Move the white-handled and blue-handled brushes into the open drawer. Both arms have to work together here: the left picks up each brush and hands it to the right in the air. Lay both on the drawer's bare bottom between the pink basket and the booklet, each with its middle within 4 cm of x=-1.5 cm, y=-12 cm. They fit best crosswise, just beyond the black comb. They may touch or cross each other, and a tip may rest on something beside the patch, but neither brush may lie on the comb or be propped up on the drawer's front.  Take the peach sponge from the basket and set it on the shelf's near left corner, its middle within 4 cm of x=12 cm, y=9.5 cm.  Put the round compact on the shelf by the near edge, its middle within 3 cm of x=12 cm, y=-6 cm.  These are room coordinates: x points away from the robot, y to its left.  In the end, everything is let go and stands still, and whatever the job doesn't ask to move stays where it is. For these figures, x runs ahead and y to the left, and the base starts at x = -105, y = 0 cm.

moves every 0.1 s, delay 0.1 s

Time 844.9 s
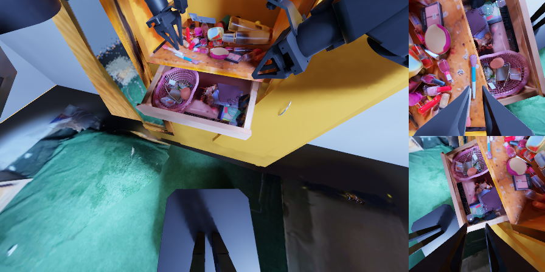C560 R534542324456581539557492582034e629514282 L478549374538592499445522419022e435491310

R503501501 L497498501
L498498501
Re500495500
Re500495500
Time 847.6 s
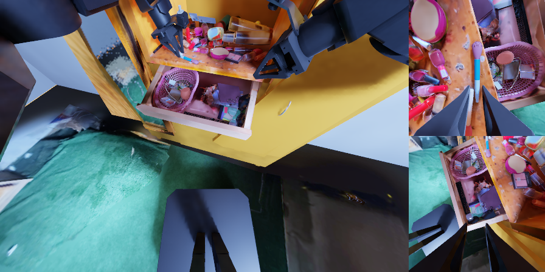C560 R535542324456581539558492581034e630512281 L477558380538593502446524419022e440495312

L505511496498500500478
L505511495498501500491
L505510495
L504510496
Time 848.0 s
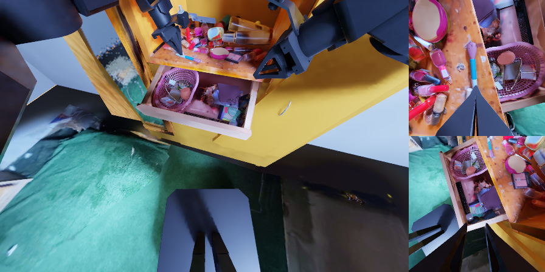C560 R535542324456581539558492581034e630512281 L478558381538593503447524419000e440495312

L504510496e504502501
L504510496
L500510496
L499509496
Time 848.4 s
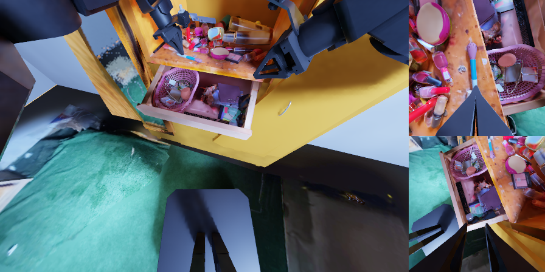C560 R535542324456581539558492581034e630512281 L479558381540591503447526419000e441494312

L499509496
L499509496
L499509496
L499509496
L499509496
L500503498499500502500
L500498499500500501500
L502493500498498503525
L503488500496496506525
L505485502496495510519
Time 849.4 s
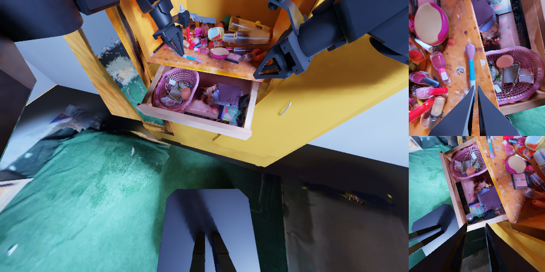C560 R535542324456581539558492581034e630512281 L479558379538592499449521417014e444494313

L505478503496493511500
L500483505499495508500
L496491507502497505500
L491495505502498502500
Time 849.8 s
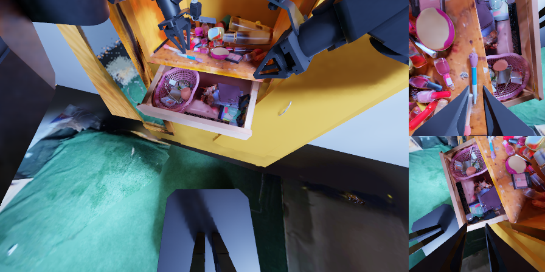C560 R535542324457581539558492581034e630512281 L483554379529595494451510413024e459491313

L492495505
L495496502
L496495502
L496496502
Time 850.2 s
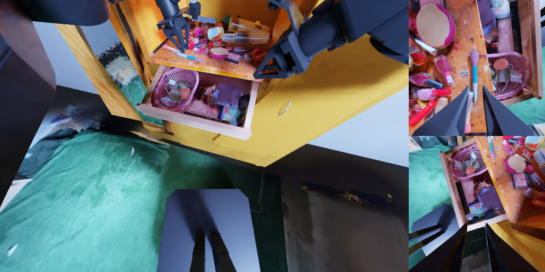C560 R535542324456581539558492581034e630512281 L482554379528596495452510413024e459491313

L497496501
L498498501
hold
hold
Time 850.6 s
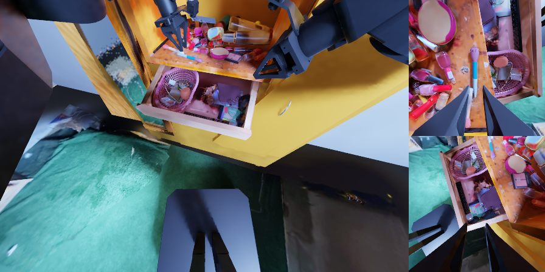C560 R535542324456581539558492581034e630512281 L480553380528596497453511412024e458490313

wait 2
L503506500501500499500
L505511501
L509510497499500495500
L506515497
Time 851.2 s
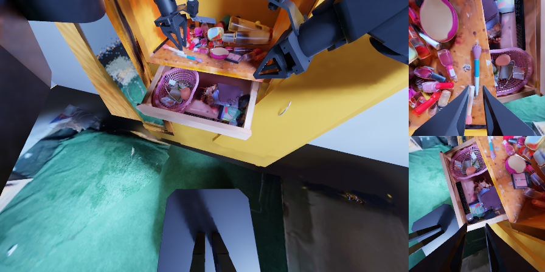C560 R535542324456581539558492581034e630512281 L480553381526596501453513413024e457490313

L506516496498501497500
L505517496498501498500
L505513496497501498500
L505512496497500497500e505504501
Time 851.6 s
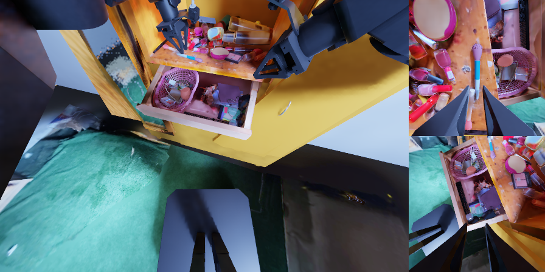C560 R535542324456581539558492581034e630512281 L481556381528596501453514413024e456492313

L501514499
L497512501
L499511501
L500511499
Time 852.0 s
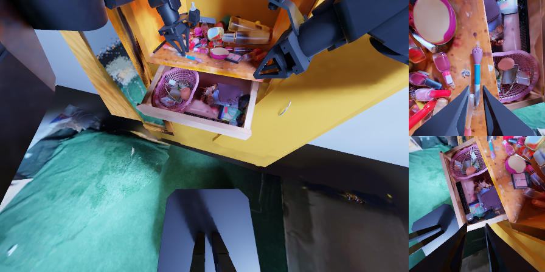C560 R535542324456581539558492581034e630512281 L482558381530595500454515413024e456493314

L502510498
L504508498
L503508498
L503508498
L502508498
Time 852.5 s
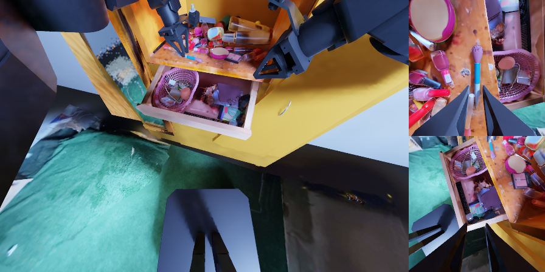C560 R535542324456581539558492581034e630512281 L482559381530595500454514412024e456493314

L503506498
L501503499
L501503499
L501503499
L501503499
L501503499
L501503499
L501503499
L501503499500501501475
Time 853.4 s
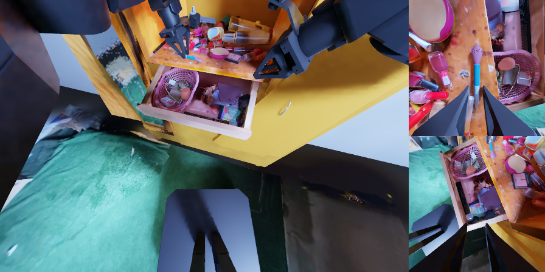C560 R535542324456581539558492581034e630512281 L482560381530595499454514412025e457494314

L500503499500501501475
L501502499500501500489
L500501499500500500492
L500501499500500500492
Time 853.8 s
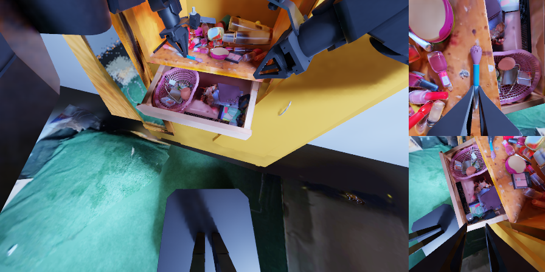C560 R535542324457581539558492581034e630512281 L482560381530596499454514412008e457494314

L500501499500500500492
hold
hold
hold
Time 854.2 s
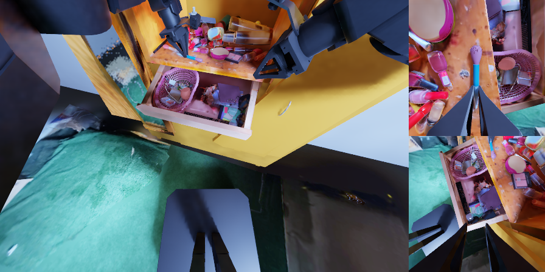C560 R535542324457581539558492581034e630512281 L482560381529596500454514412008e455494314

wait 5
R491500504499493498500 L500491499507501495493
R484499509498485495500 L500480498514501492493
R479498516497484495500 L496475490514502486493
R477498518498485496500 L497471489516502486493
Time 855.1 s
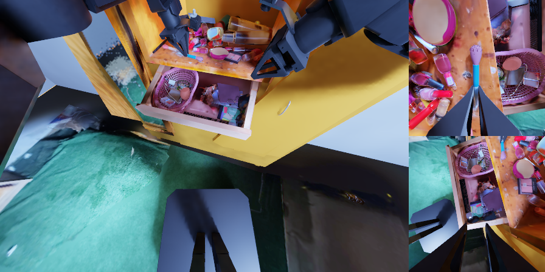C560 R532542325455584532545490589034e627511284 L481558381532594512455526414008e441495312

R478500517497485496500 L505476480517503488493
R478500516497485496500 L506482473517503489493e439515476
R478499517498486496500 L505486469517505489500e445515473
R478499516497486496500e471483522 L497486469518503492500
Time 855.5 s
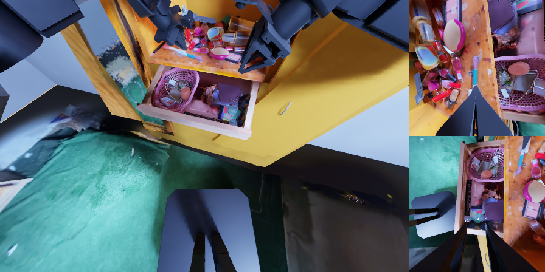C560 R524542330455587519521490597034e619509293 L483552376547582533462553424000e414503305

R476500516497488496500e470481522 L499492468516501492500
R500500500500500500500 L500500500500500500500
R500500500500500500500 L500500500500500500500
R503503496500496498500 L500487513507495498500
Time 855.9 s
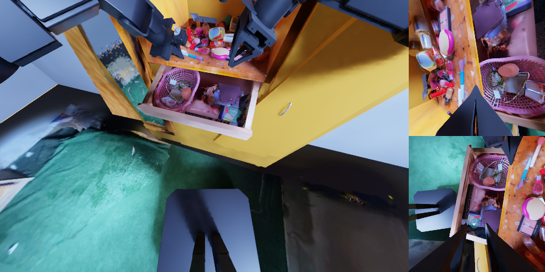C560 R520541333456589513510491599034e612504298 L482554370551575542465562430000e403509298

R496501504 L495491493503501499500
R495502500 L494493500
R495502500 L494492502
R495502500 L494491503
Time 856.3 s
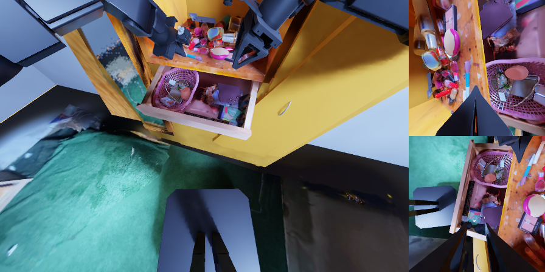C560 R521541333457589512509490599034e613504297 L483554370551574544466564431000e403510299

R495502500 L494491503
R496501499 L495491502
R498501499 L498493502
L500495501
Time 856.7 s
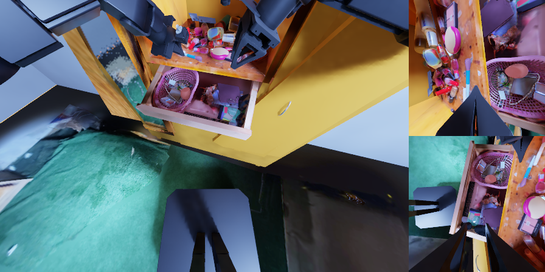C560 R520541333457589512508490599034e612504297 L481554370551574545467565431000e403510298

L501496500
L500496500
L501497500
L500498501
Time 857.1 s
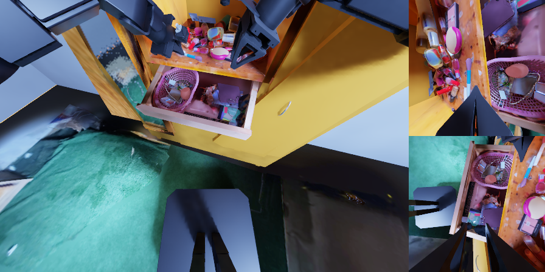C560 R520541333457589512508490599034e612504297 L481553370551573545467565432000e402509298

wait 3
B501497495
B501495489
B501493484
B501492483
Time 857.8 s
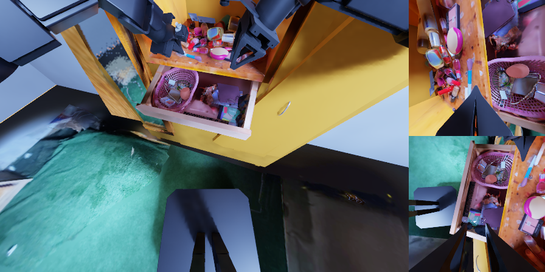C560 R520541333457589512508491599034e613504297 L482552370551573545467565432000e403509299

B502491481
B502491481
B502491481
B502491481
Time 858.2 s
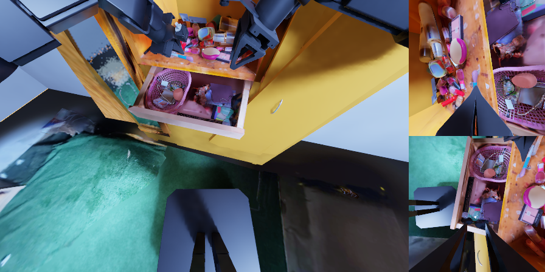C560 R519543331457589511507491599034e613506297 L481554368550573546467565431000e403510295

B502491481
B501491481
B501491481
B501491481
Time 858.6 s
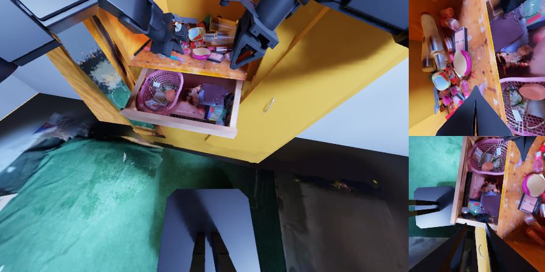C560 R520538329457589512508491599034e613501294 L481549366551573545467565432000e403506295

B502491481
B502491481
B502493486
B501495492
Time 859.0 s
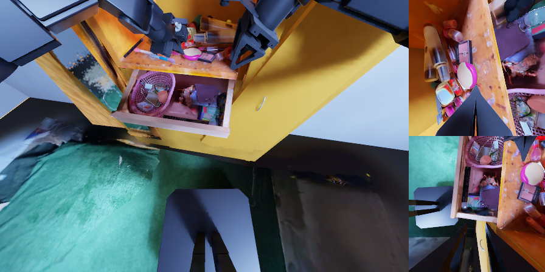C560 R520542331457589512509491599034e612505295 L482553369551573545466565432000e402509297

hold
hold
hold
hold
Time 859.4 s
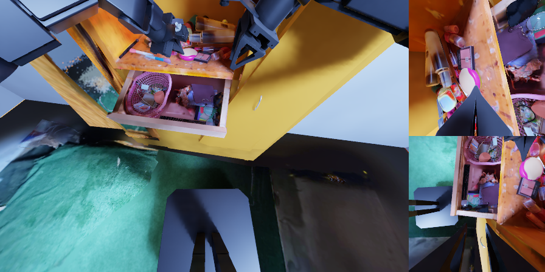C560 R520543332457589511507491599034e614506298 L482554369550573546467565432000e404510296

hold
L485500502493499503525
L470499505486498506525
L477494511492496503519
L479499511491496503500
L475506503484499505500
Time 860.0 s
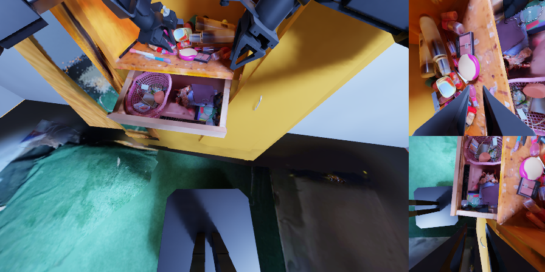C560 R520543332457589511507491599034e614506298 L473551370546581537465555424024e405505297

L469502512485496506500
L470498514488494506500
L476503510488495506500
L482506509488497506500e531478511
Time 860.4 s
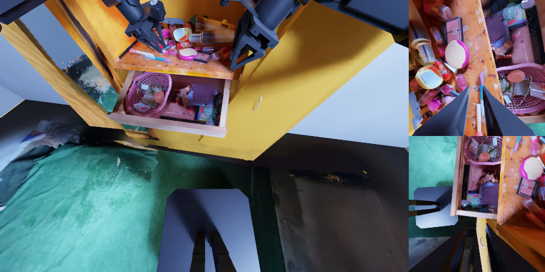C560 R520543332457589511507491599034e614506298 L463552371539590520463535414024e412498300

L487505507489497505500e536476511
L485505507491497507500
L484506506492497506500
L487507505492497505500
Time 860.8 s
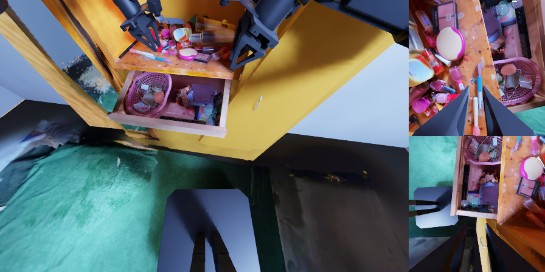C560 R520543332457589511507491599034e614506298 L458553373535594506462520410024e425491304

L489505505494498505500e535491508
L491503505495498505500
L490502503494497505500
L487504505495497506500
